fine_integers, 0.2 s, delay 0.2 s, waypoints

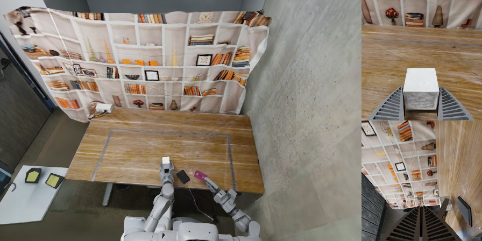R 424 -113 125, 74 67 7, -5 15 -99, 1. L 573 173 36, 86 14 -50, 15 -99 -1, 64. Camera -69 68 1366, 63 0 -78, 3 -100 2
42429,-11329,12475,-13481,7195,-5554,69,57286,17319,3591,-26413,-1968,-15310,6447

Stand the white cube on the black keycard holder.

42453,-11233,12494,-13472,7085,-5589,0,54329,13574,5273,-27303,426,-15865,5948
